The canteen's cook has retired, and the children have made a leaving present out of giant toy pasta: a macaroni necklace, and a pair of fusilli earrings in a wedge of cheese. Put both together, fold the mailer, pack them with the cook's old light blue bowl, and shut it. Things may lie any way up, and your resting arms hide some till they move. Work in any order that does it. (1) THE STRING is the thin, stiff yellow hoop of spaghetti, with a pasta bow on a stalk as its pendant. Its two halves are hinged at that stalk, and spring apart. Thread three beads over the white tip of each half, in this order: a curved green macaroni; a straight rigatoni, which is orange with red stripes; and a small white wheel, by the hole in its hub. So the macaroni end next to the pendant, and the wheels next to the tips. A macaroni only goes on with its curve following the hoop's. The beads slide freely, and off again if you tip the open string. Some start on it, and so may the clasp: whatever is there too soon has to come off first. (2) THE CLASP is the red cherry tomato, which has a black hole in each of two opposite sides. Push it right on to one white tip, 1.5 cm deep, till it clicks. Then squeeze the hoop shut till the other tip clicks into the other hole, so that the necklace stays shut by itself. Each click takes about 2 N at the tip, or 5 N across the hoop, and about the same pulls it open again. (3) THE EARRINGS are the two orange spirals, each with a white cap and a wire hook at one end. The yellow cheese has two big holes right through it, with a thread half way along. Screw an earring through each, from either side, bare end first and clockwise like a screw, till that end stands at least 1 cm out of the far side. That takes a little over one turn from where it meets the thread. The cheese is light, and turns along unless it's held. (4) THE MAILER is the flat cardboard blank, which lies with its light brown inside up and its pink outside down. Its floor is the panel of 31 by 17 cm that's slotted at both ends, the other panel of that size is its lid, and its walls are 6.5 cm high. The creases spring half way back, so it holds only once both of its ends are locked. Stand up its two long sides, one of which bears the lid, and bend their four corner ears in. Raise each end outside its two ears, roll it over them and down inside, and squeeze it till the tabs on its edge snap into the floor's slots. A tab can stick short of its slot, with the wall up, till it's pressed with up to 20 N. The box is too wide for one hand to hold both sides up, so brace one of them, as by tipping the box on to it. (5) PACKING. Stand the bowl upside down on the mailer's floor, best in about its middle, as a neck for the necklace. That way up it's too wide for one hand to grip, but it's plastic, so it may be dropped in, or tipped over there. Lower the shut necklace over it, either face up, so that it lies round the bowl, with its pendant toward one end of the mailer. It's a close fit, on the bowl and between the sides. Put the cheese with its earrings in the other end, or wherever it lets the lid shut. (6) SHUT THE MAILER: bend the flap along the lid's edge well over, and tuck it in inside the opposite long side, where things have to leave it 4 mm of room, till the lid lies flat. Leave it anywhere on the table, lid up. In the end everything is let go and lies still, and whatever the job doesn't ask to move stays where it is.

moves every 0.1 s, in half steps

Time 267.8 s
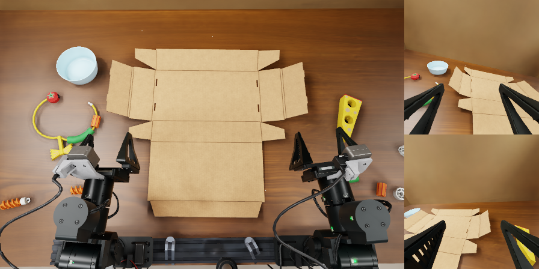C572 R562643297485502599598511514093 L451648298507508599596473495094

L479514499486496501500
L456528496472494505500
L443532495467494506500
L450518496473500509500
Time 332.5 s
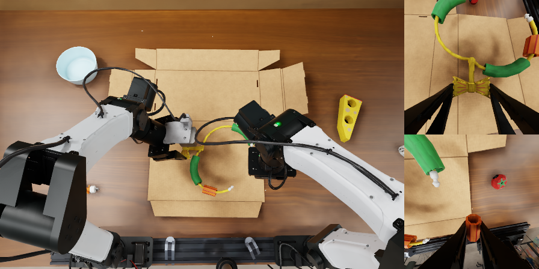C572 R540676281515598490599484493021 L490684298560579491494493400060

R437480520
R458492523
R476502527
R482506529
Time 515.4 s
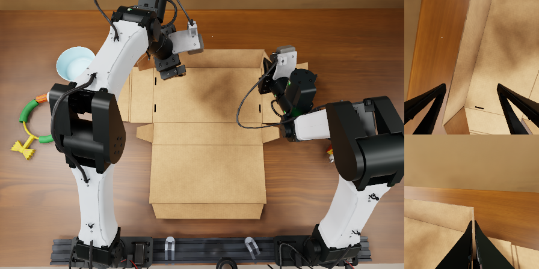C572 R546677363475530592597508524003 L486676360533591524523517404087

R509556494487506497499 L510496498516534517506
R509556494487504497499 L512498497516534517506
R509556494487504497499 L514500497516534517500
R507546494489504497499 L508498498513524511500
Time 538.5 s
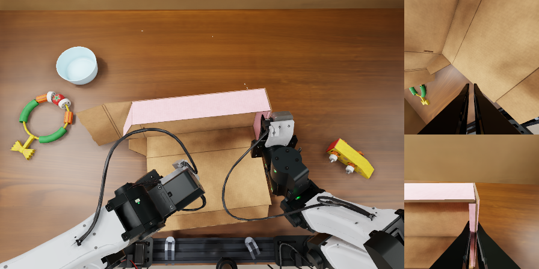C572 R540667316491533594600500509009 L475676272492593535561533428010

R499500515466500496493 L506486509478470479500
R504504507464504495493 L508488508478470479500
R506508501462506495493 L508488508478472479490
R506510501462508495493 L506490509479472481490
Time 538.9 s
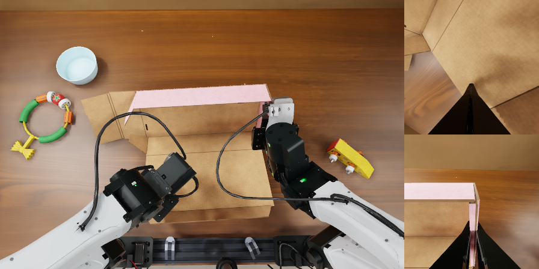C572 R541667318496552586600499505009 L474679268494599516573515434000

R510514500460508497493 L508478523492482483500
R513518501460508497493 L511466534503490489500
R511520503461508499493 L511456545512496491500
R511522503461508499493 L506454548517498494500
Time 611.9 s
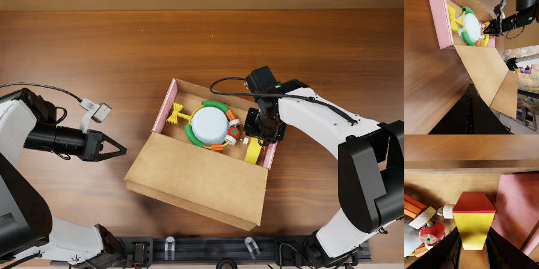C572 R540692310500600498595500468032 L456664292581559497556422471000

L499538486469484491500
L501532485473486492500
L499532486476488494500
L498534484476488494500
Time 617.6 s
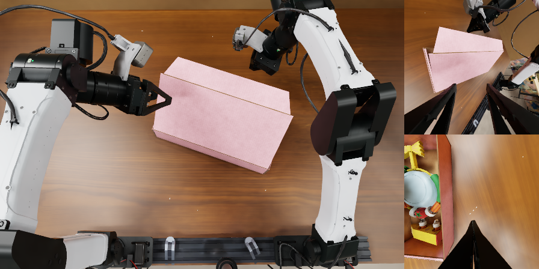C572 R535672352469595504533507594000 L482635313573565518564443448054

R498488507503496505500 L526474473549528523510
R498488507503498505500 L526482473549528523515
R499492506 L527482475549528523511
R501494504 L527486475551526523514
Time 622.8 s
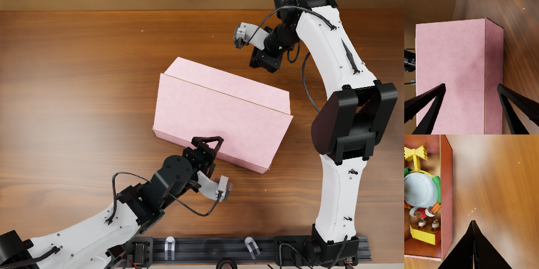C572 R534670353467594505532506595000 L511671292565547559483585450088

hold
L511510512
L524518523500502500500
L530530532
L528538532497504503500
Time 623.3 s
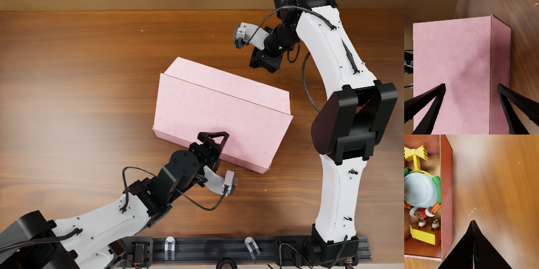C572 R534670353467594505532506595000 L515672296566546560484586452088

L519534526483504508500
L513530518468506512500
L508518515462504511500
L507514513457502509500
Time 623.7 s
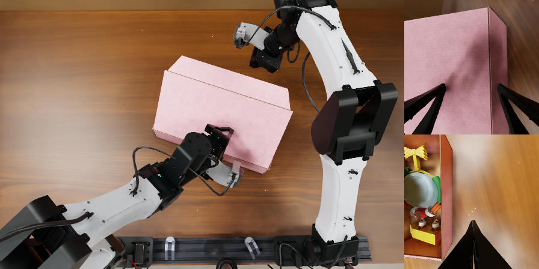C572 R534670353467594505532506595000 L517676299561561550475575439088

R497504486502502500500 L507516511455500509500
R493506473504502499500 L509520510454500507500
R493504456503504497500 L506518507467498502500
R493480454508506498500 L505514503481498498500
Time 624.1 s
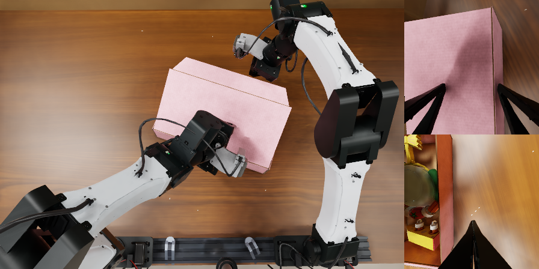C572 R535677349468595504533507594000 L518677301557572538471562427088

R485466456506506501500 L500516498487498497500
R478470454 L498516499489498499500
R472482445493502506500 L495518497489498499500
R463490433483500508500 L494520499492498500500
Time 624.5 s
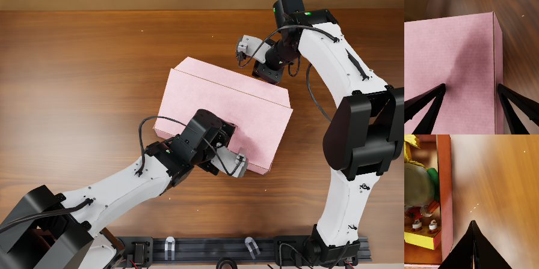C572 R537675348471595510535501594000 L519676300559572536471561426089

R455494425467500516500 L492520502492496502500
R448496416452500524500 L491522504492496502500
R439494418446500530500 L489522507492494502500
R428500427447500534500 L486530510493492506500
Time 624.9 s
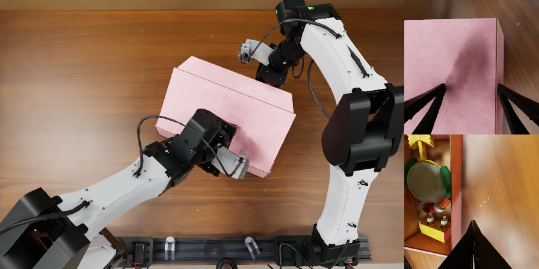C572 R539674343471596498536513592000 L520675299562571534470561427089

R428500435454500532500 L484532510494490508500
R427498438466498529500 L482532511494490508500
R427496438473498525500 L482532513494490508500
R427494436473498525500 L482534513494490508500
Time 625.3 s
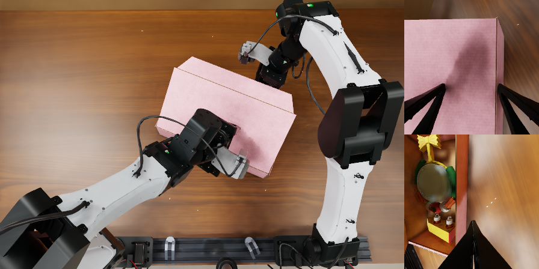C572 R538676340466593488535524590000 L520674299562571534470561427089

R427496429473500525500 L482534513494490508500
R427496429473500523500 L482534513494490508500
R427492427473500523500 L482534513494490508500
R428484433477500522500 L481538513494488508500
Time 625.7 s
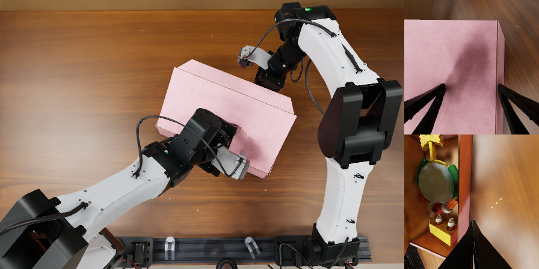C572 R537678338465592485535528589000 L521674299563570533470561427089

R429480437479500522500 L481538513494488510500
R430476443481500521500 L479542514494488510500
R429472447482498521500 L479542514494488510500
R430470449484498520500 L479542514492488510500
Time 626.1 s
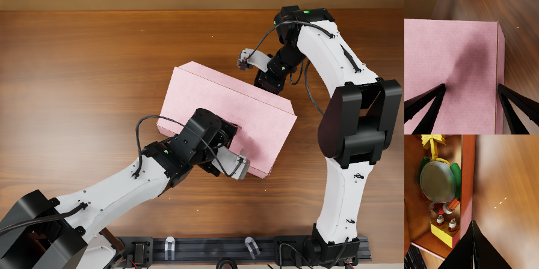C572 R537679337464592483535530589000 L521673299563570533470562427089

R430470449484498520500 L479542514492488510500
R430470449484498520500 L479542514494488510500
R430470449484500520500 L479542514494488510500
R430470449484498520500 L479542514492488510500
R439472460486500520500 L482542509496496509500
R447474470488504519500 L487540505500504508500
R454476480490506517500 L485540506500504508500
R465478492494506516500 L482544502496500509500
R474480502497508513500 L480546503494498510500
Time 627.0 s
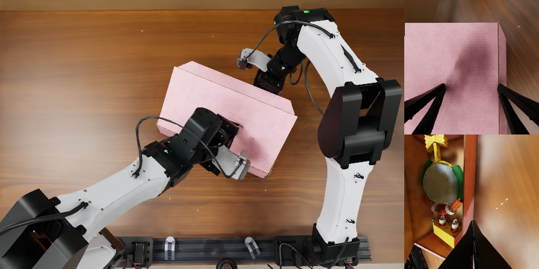C572 R536678337462591482536532588000 L522673299565568534469564430089

R482484511499508513500 L480546501492496510500
R487488507499510511500 L478546501492496510500
R493490504498508509500 L478546501492496510500
R487490489496506507500 L480546501492496510500
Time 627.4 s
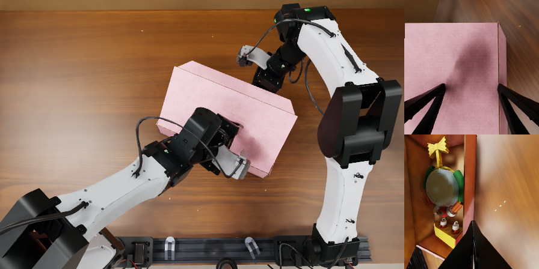C572 R535677338460590483537532587000 L522673299565568534469565430089

R482486478494506510500 L480546501492496510500
R477486466492506510500 L478546501492496510500
R475484459492506510500 L478546501492496510500
R476474463494504510500 L478546501492496510500
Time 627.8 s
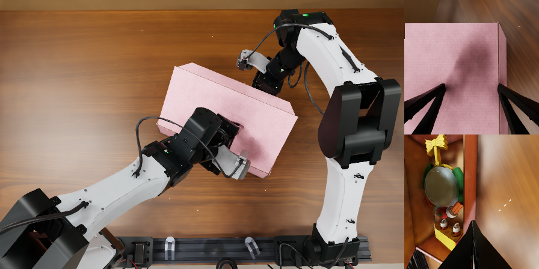C572 R535680336460590481538535585000 L522672299566568533468565431089

R474466463496504509500 L478546501492494510500
R472462462497502511500 L478546501492494510500
R469462458495502512500 L477546499490492511500
R465460457495502512500 L477546499490492511500
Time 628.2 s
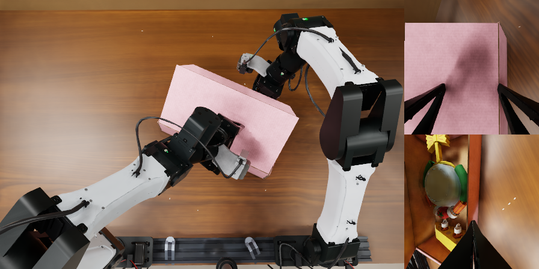C572 R536682334460589481539536585000 L522672299567567533468566432089

R464458462495502512500 L475548500490492511500
R462456464495502512500 L475548500490490511500
R462456464495502514500 L473548500489490513500
R462456464497502513500 L473548500489490513500
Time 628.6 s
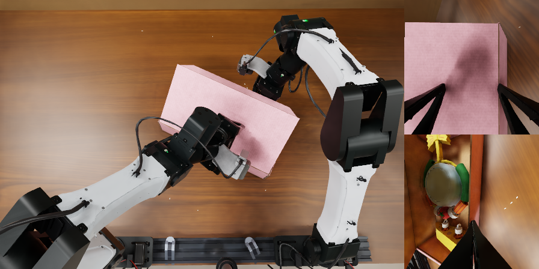C572 R536682333460589480539536585000 L523672299567567533468566432089

R460454464495502512500 L473548500488490511500
R462454464495502512500 L473548500488490511500
R460454464495502512500 L473548500488490511500
R460454464495502512500 L473548500489490513500
R462454464495500512500 L473548500489490513500
R460454464495500512500 L473548500490490511500
R460454464495500514500 L473548500490490511500
R467460475497502511500 L478548503489494513500
R475464483500504510500 L481548505489498513500
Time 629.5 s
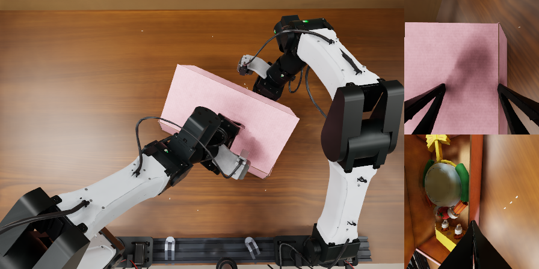C572 R536682333460590481540535585000 L523672299567567532467566432089

R482468492502504510500 L481546505491498513500
R485472499502506510500 L480546503490496511500
R488472503504506509500 L480546501490494511500
R492474510504506509500 L479546499488494511500
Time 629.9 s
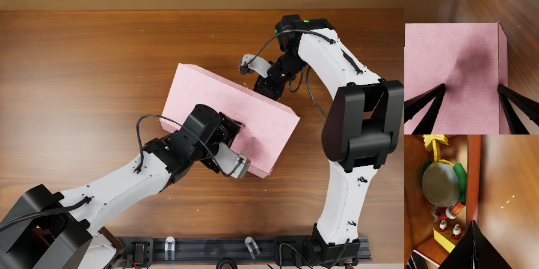C572 R536682334460590483540534585000 L523672300567567531466566433089

R491460504502506510500 L477546499490494511500
R485448499500506510500 L477546499490494511500
R480450486497504511500 L477546499491494513500
R476454477495504512500 L477546497491492513500
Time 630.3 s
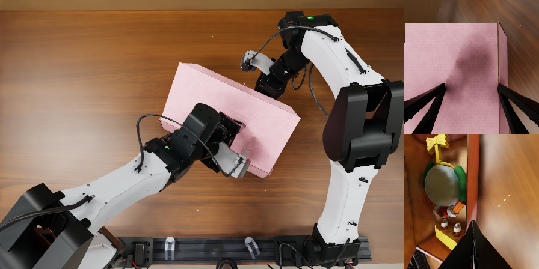C572 R537680335460590483541534584000 L523672300567567531466566433089

R474458478497504511500 L477546497490492511500
R471460472495504514500 L477546497488492511500
R467460467495504514500 L477546497488492511500
R466462461493504514500 L477546497488492511500
R463460458493504514500 L477546497488492511500
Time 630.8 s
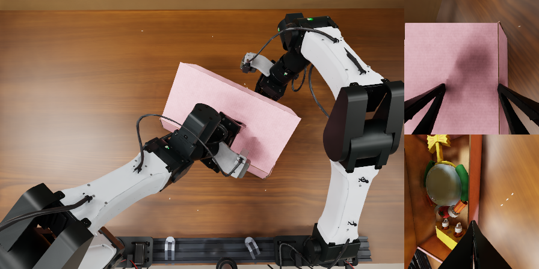C572 R537681333460590482542536584000 L523672300568567531465566433089

R462458464495504514500 L477546499491490513500
R463456466497502513500 L475546500491490513500
R461456466497502513500 L475546500489490513500
R461456466495502514500 L475546500489490513500
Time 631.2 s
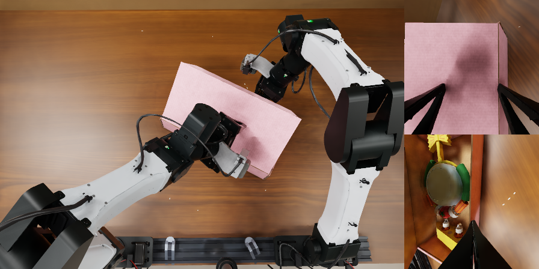C572 R537681333459590482542536583000 L523672300568567531465566433089

R463454466495502514500 L475546500491490513500
R463456466495502514500 L475546500491490513500
R461456466495502514500 L475546500489490513500
R461456466495502514500 L475546500489490513500
R461456466495502514500 L475546500491490513500
R461456466495502514500 L475546500491490513500
R463456466495502514500 L475546500489490513500
R473466476496502509500 L475544498499490506500
R482478486498502507500 L474540496511492501500
R493488496499500504500 L473540492516492498500
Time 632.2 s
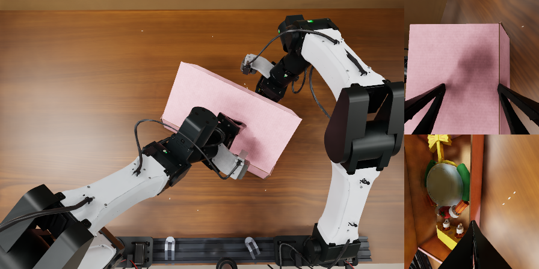C572 R538681333460590482542535583000 L524672300571561534469571437089

R501498506500500502500 L471540491520494499500
R507492519508502500500 L469542491523494501500
R509488529515504501500 L466542488523494503500
R512482540520504499500 L468546487513494509500
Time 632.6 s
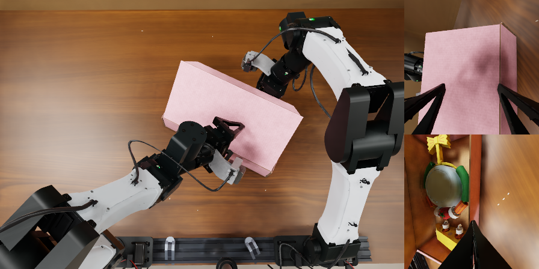C572 R538680335460591486543532584000 L523670300577547543477583449089

R518472547526506496500 L469548491501494514500
R525464552527506493500 L473546492498494515500
R526456549527504491500 L473546492498494515500
R524450546525504492500 L475544492495494514500
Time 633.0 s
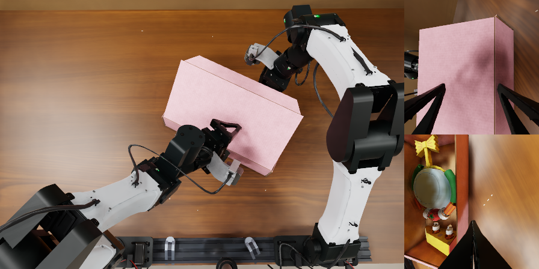C572 R541679342463593495545523586000 L521673300574550546475583450089

R516458533519502493500 L483532490496498509500
R515460529517502494500 L492516492
R515462527517502496500 L496508493
R515464527517502496500 L499504496
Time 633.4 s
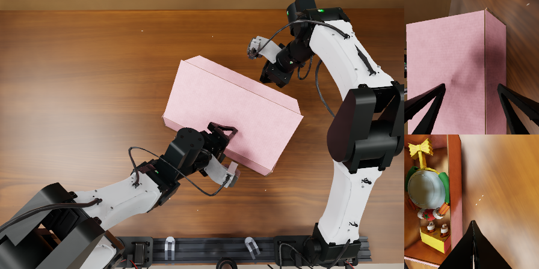C572 R542677346465594500546517587000 L519676300572553546473582449089

R514466525516500496500
R514462525517500496500
R514464523516500496500
R514468521516500496500
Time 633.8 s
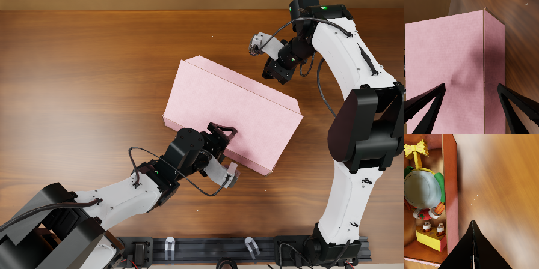C572 R544675348467594504546513588000 L519677300572553546473581449089

R511468520514500497500
R508472515512500497500
R507472513510500500500 L503498497
R506476509508500500500
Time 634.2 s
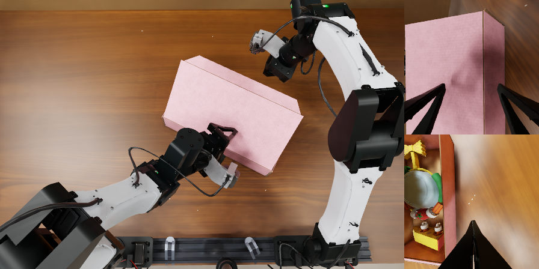C572 R545674349468595506546510588000 L519677299572553545473581449089

R504476509508502500500
R504478507508502500500
R504478507508500500500
R503478503506500501500
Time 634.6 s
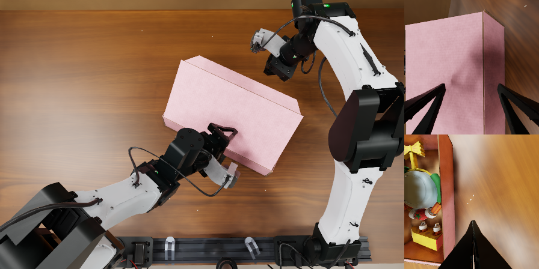C572 R545674350468595507546509588000 L519677299572553545473581449089

R502480501
R500484502
R500492500
hold
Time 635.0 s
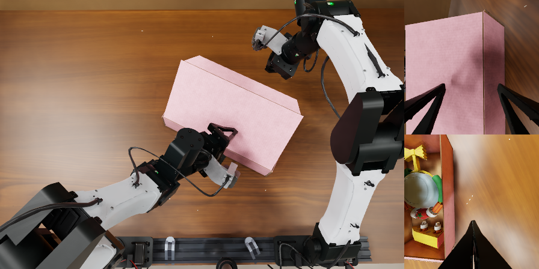C572 R545671350468594510546507588000 L519677299572553545473581449089

hold
hold
L506498509495498503500
L512500516491498504500
L518490524492498502500
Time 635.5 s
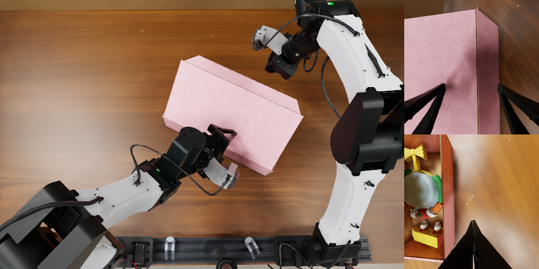C572 R545671350468594510546507588000 L519679299570558542469578445089

L522478530496498499500
L518484524485498506500
L518490522476500510500
L518492524470498512500
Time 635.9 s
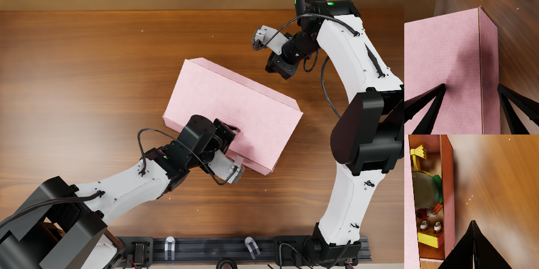C572 R545671350468594510546507588000 L520680300565568534463568436089

L516494525468498512500
L516490523479498505495
L515486521489498499495
L510486514
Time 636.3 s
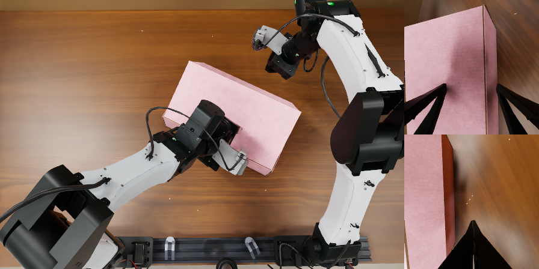C572 R545671350468594510546507588000 L522680301561575526460558429085

L507488513
L507488513
L507488513
L504490509
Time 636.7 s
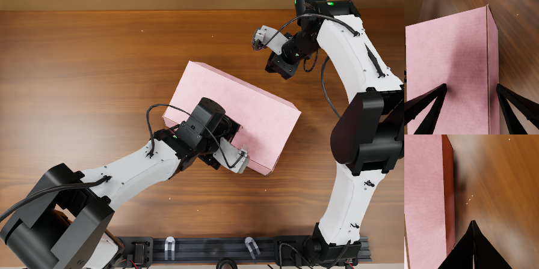C572 R545671350468594510546507588000 L522679302561575526461557428085

L503492505
L503496503
hold
hold
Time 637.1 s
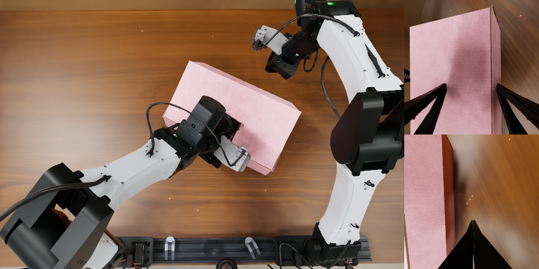C572 R545671351468594510546507588000 L523679303562574526462557428085

hold
hold
R493506487
R487510474496500501500
R482510461494500501500
